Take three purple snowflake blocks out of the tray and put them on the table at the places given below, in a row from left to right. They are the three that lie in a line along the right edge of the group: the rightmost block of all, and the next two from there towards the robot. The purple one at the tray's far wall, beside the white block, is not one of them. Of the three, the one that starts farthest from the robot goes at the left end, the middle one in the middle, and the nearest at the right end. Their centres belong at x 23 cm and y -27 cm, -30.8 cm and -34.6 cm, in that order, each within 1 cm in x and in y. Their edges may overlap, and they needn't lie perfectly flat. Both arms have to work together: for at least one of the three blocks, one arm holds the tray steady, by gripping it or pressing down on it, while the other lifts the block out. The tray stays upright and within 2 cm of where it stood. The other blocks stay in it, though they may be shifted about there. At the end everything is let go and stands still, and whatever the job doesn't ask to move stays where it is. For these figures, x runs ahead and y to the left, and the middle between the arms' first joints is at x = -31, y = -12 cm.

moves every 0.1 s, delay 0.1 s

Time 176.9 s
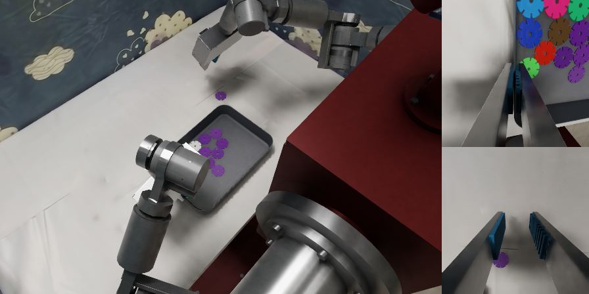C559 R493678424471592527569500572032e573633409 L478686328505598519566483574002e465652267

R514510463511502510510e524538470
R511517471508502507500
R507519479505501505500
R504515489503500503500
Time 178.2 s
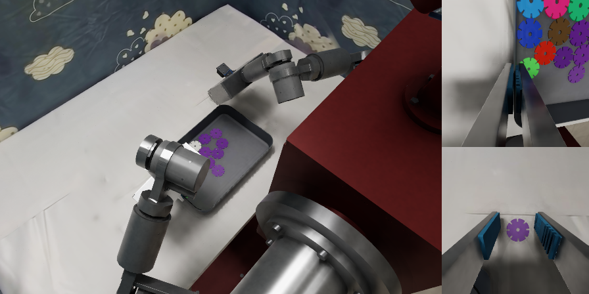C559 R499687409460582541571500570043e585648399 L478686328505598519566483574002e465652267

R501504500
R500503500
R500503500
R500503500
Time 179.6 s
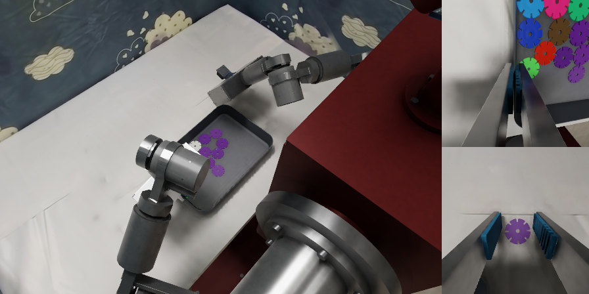C559 R498689409459581542572500569038e586649398 L478686328505598519566483574002e465652267

R500500500500500500492
R500500500500500500492
R500500500500500500492
R500500500500500500492
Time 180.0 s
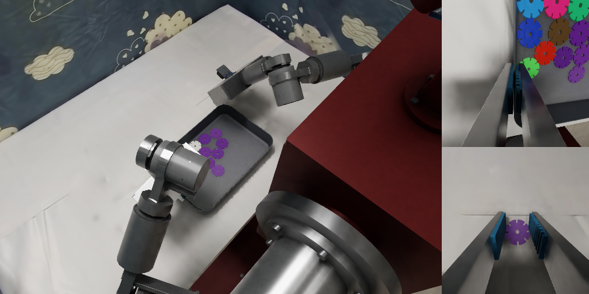C559 R498689410459581542572501569028e586649398 L478686328505598519566483574002e465652267

R500500500500500500495
R500500500500500500495
R500500500500500500506
hold
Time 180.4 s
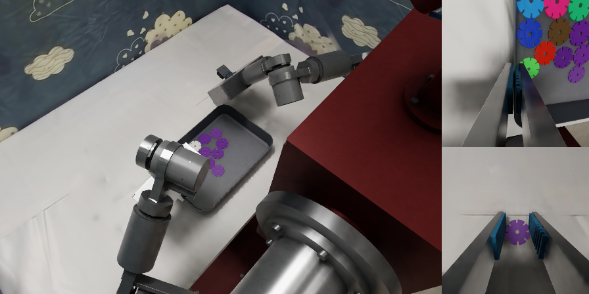C559 R498689410459581542572501569028e586649398 L478686328505598519566483574002e465652267

hold
hold
R500497502
R499493504
R495490512
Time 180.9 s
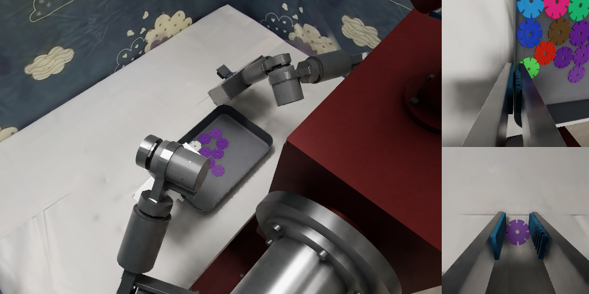C559 R499689410460581542572500569028e586649399 L478686328505598519566483574002e465652267

R492489521
R490491532500502500500
R488494538
R487497537
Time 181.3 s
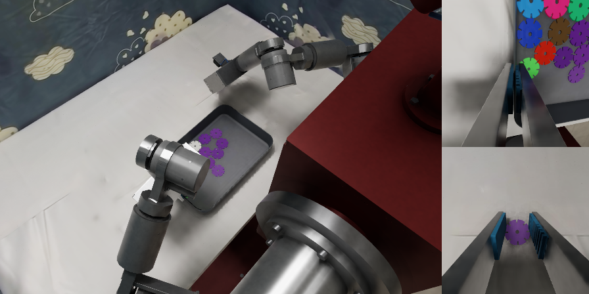C559 R496686420461582542573500569028e583645403 L478686328505598519566483574002e465652267

R488500534500501500500
R490502528
R492503522
R495504513e498500498
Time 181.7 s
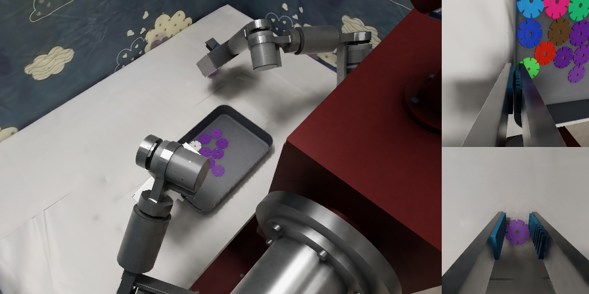C559 R491687433462582542573499568028e581642407 L478686328505598519566483574002e465652267

R498505507500501500500e499503496
R499503502
hold
hold
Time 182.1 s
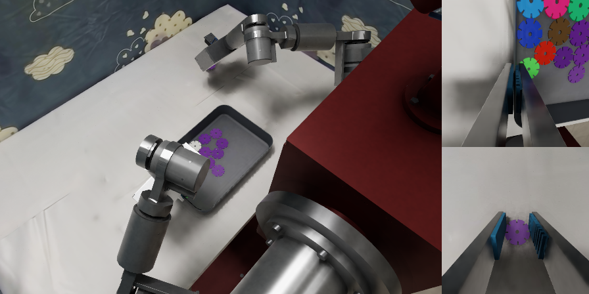C559 R490687437462582543575499567028e581641407 L478686328505598519566483574002e465652267

hold
R499502500
R499503500
R499503499500500501500
R500504499
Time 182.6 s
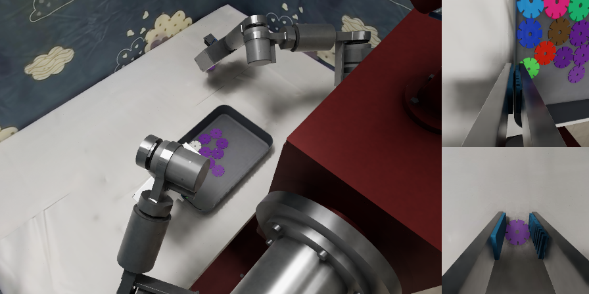C559 R490688437462582543574500567028e581641407 L478686328505598519566483574002e465652267

R500504500
R500503501
R500503500
R500503500
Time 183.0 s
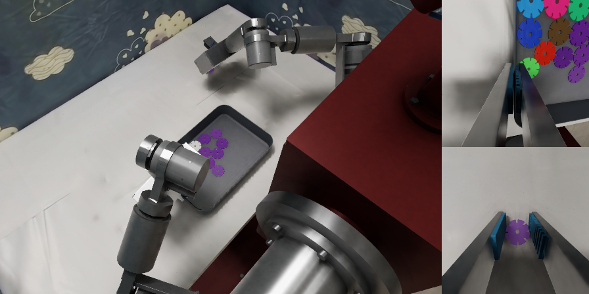C559 R489689436461582543574500567028e581642407 L478686328505598519566483574002e465652267

R500503500
R500500500
R500500500
hold
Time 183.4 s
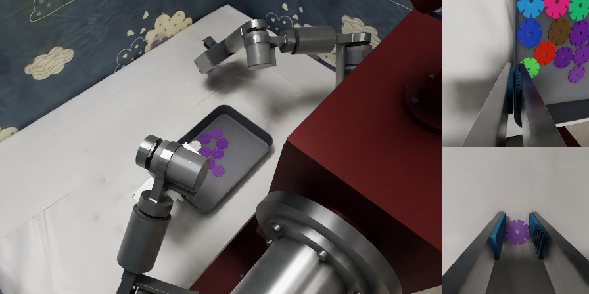C559 R489689437460581543574500567028e582642407 L478686328505598519566483574002e465652267

hold
R500500500500500500514
R500500500500500500511
hold
hold
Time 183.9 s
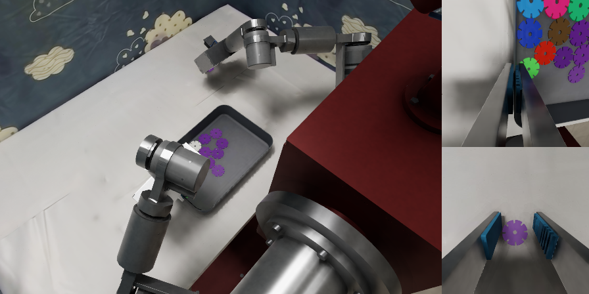C559 R489689438461581544575500567039e582642407 L478686328505598519566483574002e465652267

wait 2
R501494498
R501488497
R501480487500496500500
R502475478500494501500
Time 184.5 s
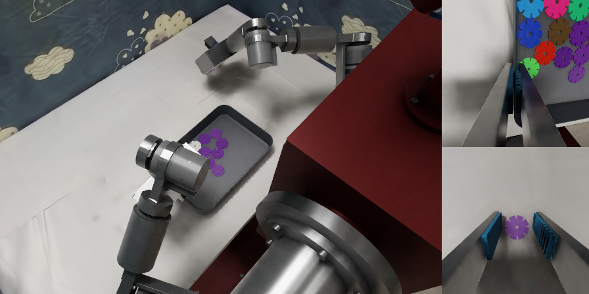C559 R490687435461582543573500568039e582642407 L478686328505598519566483574002e465652267

R504474464501491502500
R505475453501488501500
R506481447501486501500
R506486444501485502500
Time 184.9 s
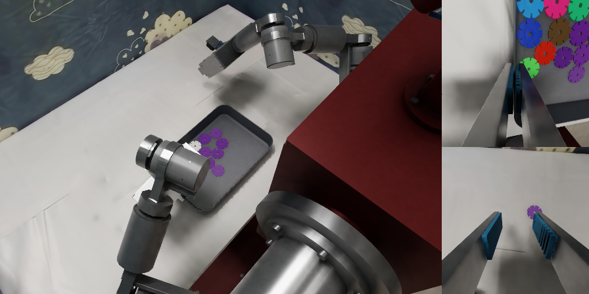C559 R491675419453580537563501578039e582643405 L478686328505598519566483574002e465652267

R507493442501485502500e505514480
R506498441501485502500e505515478
R506505444501486502500
R506509448501487502500
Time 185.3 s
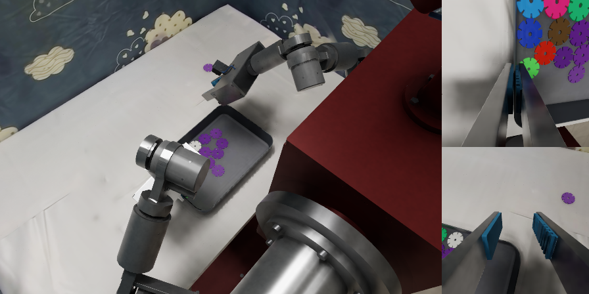C559 R494673394443578527544501590039e585648399 L478686328505598519566483574002e465652267

R505516458501489501500
R503520468501491501500
R502521480501495500500
R502521489500497500500
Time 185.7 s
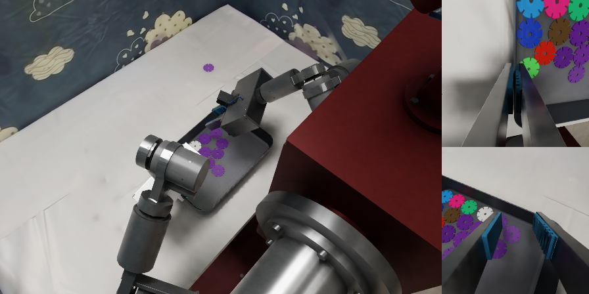C559 R495679377438576518529501596039e589652394 L478686328505598519566483574002e465652267

R501516495
R501511499e508505494
R501505500e504503494
hold
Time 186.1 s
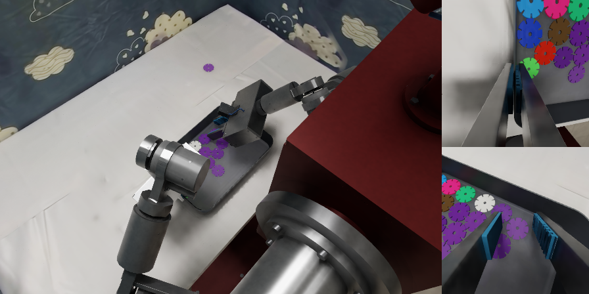C559 R496686375438577517527500596039e593654393 L478686328505598519566483574002e465652267

hold
hold
R498501501
R497502501
R497502501
